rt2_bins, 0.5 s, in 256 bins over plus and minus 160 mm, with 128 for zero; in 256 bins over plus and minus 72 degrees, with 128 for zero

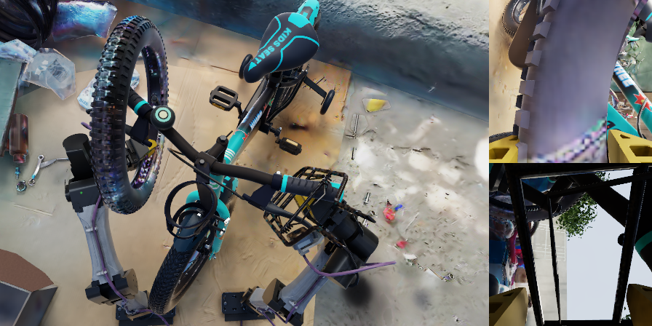R 282 -198 667, 60 77 19, -32 1 95, 62. L 453 129 405, 46 -87 -18, 0 -20 98, 46. Camera 156 -3 1309, 27 -13 -95, -3 -99 13

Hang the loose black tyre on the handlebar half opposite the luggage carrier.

0 126 119 123 118 130 119 198 125 122 110 128 128 128 255
